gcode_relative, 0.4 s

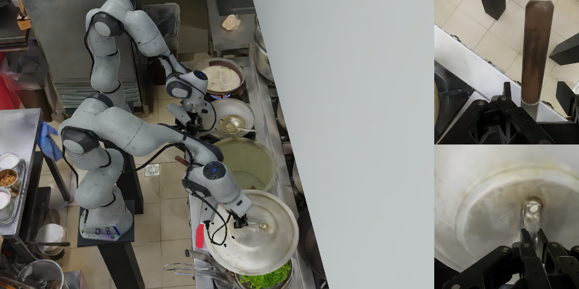R 512 -514 443, 32 -6 -95, 18 98 0, 11. L 318 86 224, -28 -20 -94, -58 81 0, 55. Camera 321 -1318 1968, 7 61 -79, 99 -11 0

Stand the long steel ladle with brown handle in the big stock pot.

T1 G91 G1 X0.0 Y0.0 Z0.0 A0.0 B0.0 C0.0 S0.0
T2 G91 G1 X0.1 Y0.3 Z0.3 A0.0 B0.0 C0.0 S54.8
